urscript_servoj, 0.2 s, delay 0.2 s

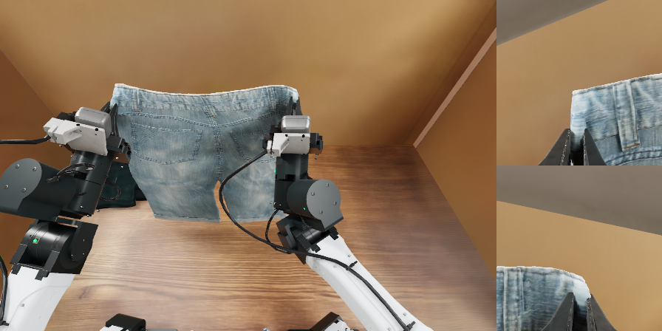R joints 31 68 62 46 30 -33, 330 -144 567, 82 -8 57, -19 -97 13, 9. L joints -11 57 71 6 -2 24, 326 197 564, 93 -14 33, -1 -93 -36, 9. Camera -41 -67 838, 64 2 -77, 1 -100 -3
servoj([0.5482, 1.1783, 1.0819, 0.8085, 0.5221, -0.5683]) # right
rq_move(230) # right
servoj([-0.1964, 0.9981, 1.2375, 0.0960, -0.0398, 0.4159]) # left
rq_move(231) # left

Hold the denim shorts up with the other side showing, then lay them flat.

servoj([0.5505, 1.1772, 1.0816, 0.8067, 0.5353, -0.5606]) # right
rq_move(255) # right
servoj([-0.2028, 1.0034, 1.2352, 0.0951, -0.0621, 0.4126]) # left
rq_move(255) # left
